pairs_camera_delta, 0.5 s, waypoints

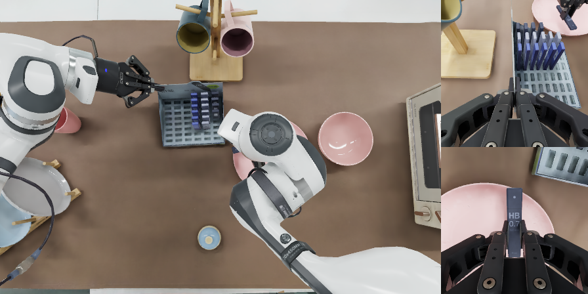R 84 -4 801, 0 6 100, -25 -97 6, 17. L -160 -153 749, 77 7 63, 1 99 -12, 3. Camera 854, 0 -12 -99

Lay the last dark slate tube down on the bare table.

R: position x=-38 y=+38 z=-19 rotation rx=-2.2 ry=+2.9 rz=+38.4 grip=-17 | L: position x=-4 y=-1 z=+2 rotation rx=-0.4 ry=-0.4 rz=+0.1 grip=-3
